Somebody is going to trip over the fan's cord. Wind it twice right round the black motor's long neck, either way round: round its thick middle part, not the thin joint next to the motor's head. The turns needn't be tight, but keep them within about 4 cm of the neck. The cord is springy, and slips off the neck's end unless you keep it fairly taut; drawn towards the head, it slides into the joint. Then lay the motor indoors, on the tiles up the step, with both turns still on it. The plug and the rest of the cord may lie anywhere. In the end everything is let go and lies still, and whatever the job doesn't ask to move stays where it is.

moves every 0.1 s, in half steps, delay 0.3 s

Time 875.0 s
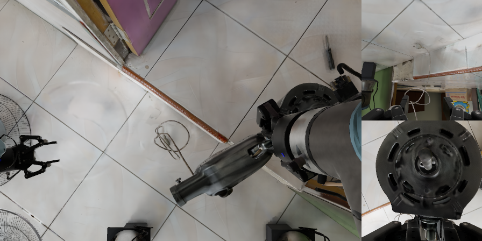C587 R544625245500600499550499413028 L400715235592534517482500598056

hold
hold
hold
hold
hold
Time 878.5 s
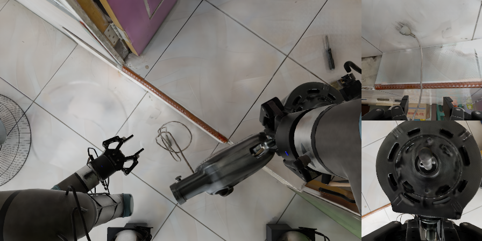C587 R544623246500600499549499413028 L465730242569546556437500578056

hold
hold
hold
hold
hold
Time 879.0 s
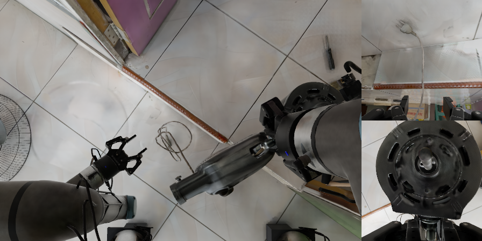C587 R544623246500600499549499413028 L467730243569545557436500577056

L510506507502498498500
L521512517
L542524532506496494500
L559534545508496494500
L573542556510494491500
L582548561509494489500
L584550565508496492500
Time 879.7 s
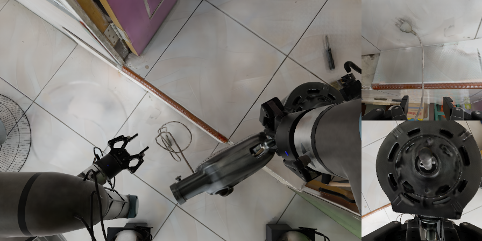C587 R544623246500600499549499413028 L469732244568544558435500576056

L586550567506496492500
L578544564504498494500
L572538558
L557530547
L544522537
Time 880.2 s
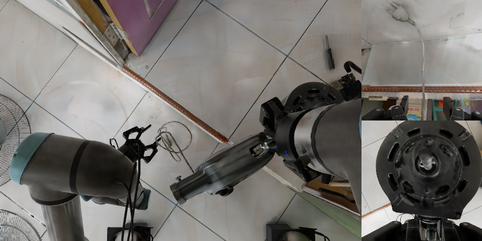C587 R544623246500600499549499413028 L481739253569539561433500575056

L529514524
L517508515
L509506510
L504502506
L502502502
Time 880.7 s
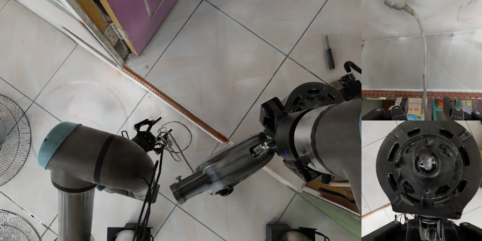C587 R544623246500600499549499413028 L489743260569537562433500574056

hold
hold
L500500500500500500460
L500500500500500500460
L500500500500500500460
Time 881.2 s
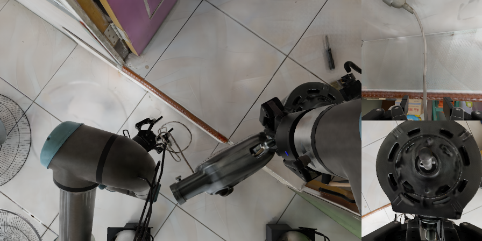C587 R544623246500600499549499413028 L489744261569537562433501574056

hold
L500500500500500500460
L500500500500500500467
L500500500500500500481
L500500500500500500483
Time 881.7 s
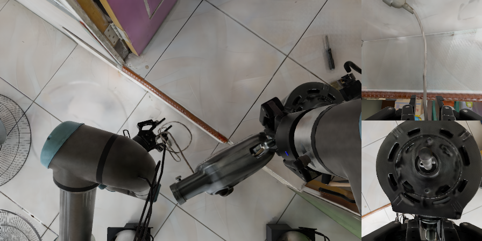C587 R544623246500600499549499413028 L489744261569537562433501574033

L500500500500500500487
L500500500500500500495
hold
hold
hold
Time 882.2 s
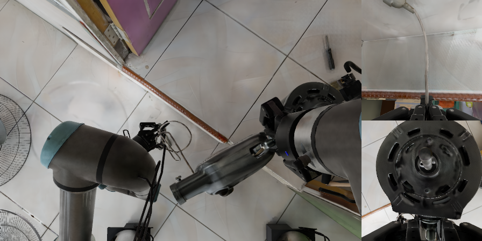C587 R544623246500600499549499413028 L489744261569537562433501574004

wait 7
R500502492502498502490 L485494517
R499504482 L470490532500502502496
R498510468502494502490 L437478558498502504496
R499514454502492504490 L411466581498504504496
R498528438504488506490 L370446604496506506496
R500540428504486508490 L337428622494506508496
R501558422506486508490 L311404629494508508496
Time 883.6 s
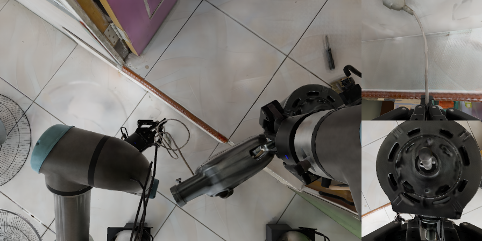C587 R544624244500600500549500413028 L486743264569538561433500575004

R503570418506486508490 L297386630494508508496
R505580422506486506490 L297362624494508508496
R506588426506488506490 L301342618494508508496
R504592434504488504490 L318316609494508506496
R504594440502488502490 L334296602494508506496
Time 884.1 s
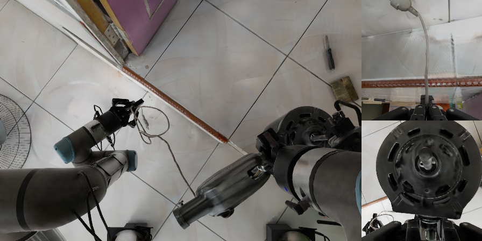C587 R544631234496600502555504417028 L463734282569544557436500577004

R501596448502488500490 L355276591494508506496
R497598456500490500490 L371262582496508506496
R492600464502490498490 L392248568496510506496
R488604471502492498490 L407238558496510506496
R483606481502494496490 L430230542496510506496
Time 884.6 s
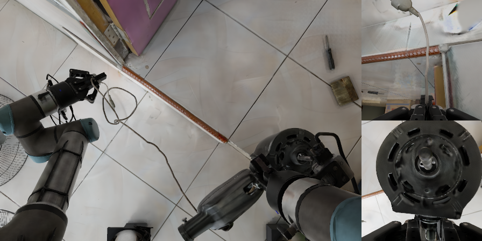C587 R545644224494600504560507420028 L436708300570548553440500580004

R479608489 L450224533496512506496
R472610500500498496490 L471220516498512506496
R464610508500500496490 L488218503498512504496
R457612521500500494490 L509218483498514504496
R452610529502502494490 L526220470498514504496
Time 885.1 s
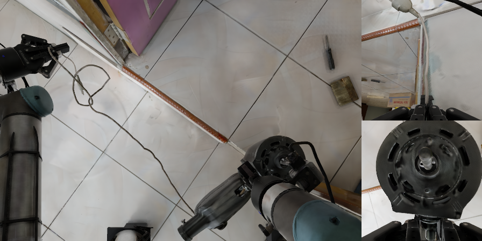C587 R543660221495600505563506423028 L423669309571552548444500583004

R446608543502504494490 L550224457498516504496
R443606553502506496490 L569230448500516502496
R440604568502510496490 L592240436500518502496
R437602580504512496490 L610250429502520500496
R434598596504516496490 L629264416502522500496
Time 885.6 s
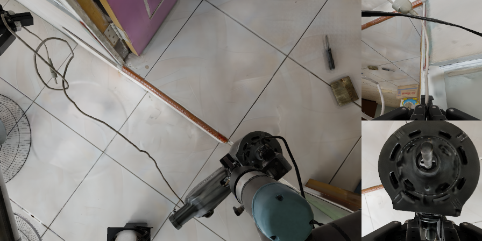C587 R536676224498600505563505422028 L425628308573554542450501587004

R432594610504520494490 L645276405502524500496
R430586630504522494490 L660296386502526500496
R430580644504526494490 L669314372502530500496
R432572664504528496490 L675342349500532500496
R434564678506530496490 L681366333500536500496
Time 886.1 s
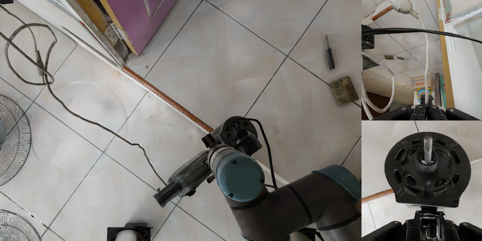C587 R527691237501600507557505418028 L441591298577554534459500591004

R445552692506532496490 L681404313500538498496
R456542701504534496490 L681436299502540498496
R474532710504536498490 L670482288502542498496
R488524713504536500490 L659522280502544498496
R502516710502534500490 L639568279502544498496
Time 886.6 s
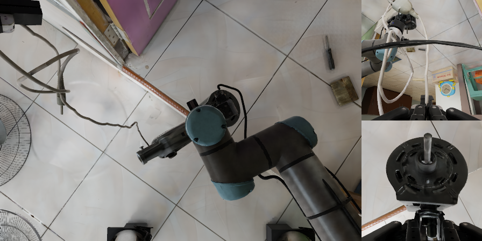C587 R516701262504600508545506411028 L468569276581554520476500597004

R512510704502532500490 L621602280502542498496
R527504691502528502490 L610638291500540496496
R541498680502526502490 L605662302500538496496
R552494663502522502490 L597686318500536496496
R557490651502520504490 L590700330500532494496
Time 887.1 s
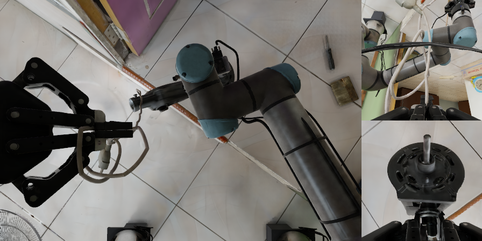C587 R514704294506599509528507404028 L492573244584553502498500600004

R564484636502516504490 L585714345500530494496
R567478624502514504490 L584724357500528494496
R569474612502512504490 L581734371500526494496
R570470604502510504490 L581740383500524494496
R568466594502508504490 L580746397498522492496
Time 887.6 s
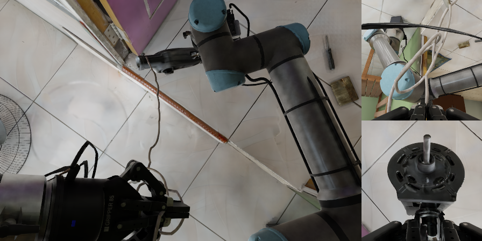C587 R520703316506599510518508402028 L505597219585552487515500599004

R567462588502506504490 L579750411498520492496
R563456576502504504490 L574756424498518492496
R556452567502504506490 L566758432498514492496
R545454553 L555740445498510492496
R536456540 L546720457498508494496
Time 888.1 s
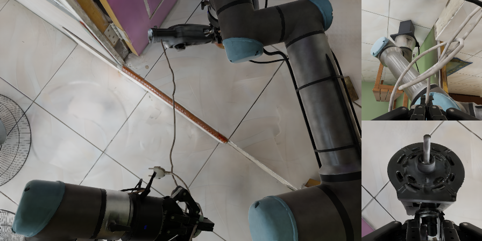C587 R531698334505599511512510401028 L519637201584549475528500596004

R526462529 L532678468498504494496
R519468521500498502490 L525642479
R513478513 L515594487
R508486508 L508556492
R506494504 L504530496
